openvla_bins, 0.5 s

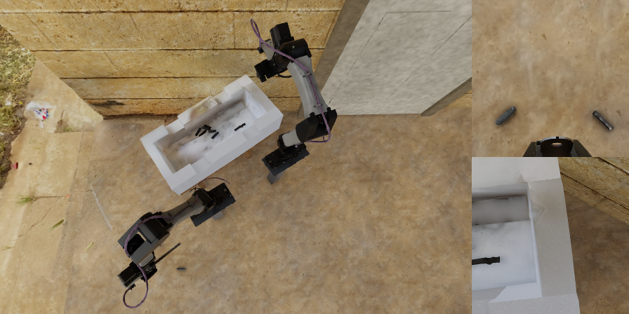R 131 -347 1003, -22 -8 97, 87 -48 15, 87. L -415 516 1125, -30 57 77, -72 -66 21, 11. Camera 1585, 0 -32 -95

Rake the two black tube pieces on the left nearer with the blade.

128 128 128 128 128 128 249 125 127 128 128 130 130 0
